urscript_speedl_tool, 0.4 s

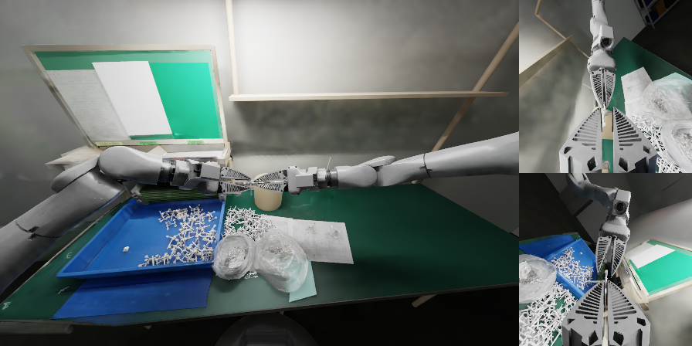R -11 325 445, -95 22 21, -7 -83 55, 5. L -50 316 428, 76 48 43, -5 71 -70, 25. Base. Camera 653, -1 53 85, 100 1 0

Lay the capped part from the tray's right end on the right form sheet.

speedl(in_tool([0.000, 0.000, 0.000, 0.00, 0.00, 0.00]), a=5) # right
rq_move(255) # right
speedl(in_tool([0.001, -0.021, -0.075, 0.01, -0.02, 0.01]), a=5) # left
rq_move(200) # left
set_base([0.000, 0.000, 0.000])
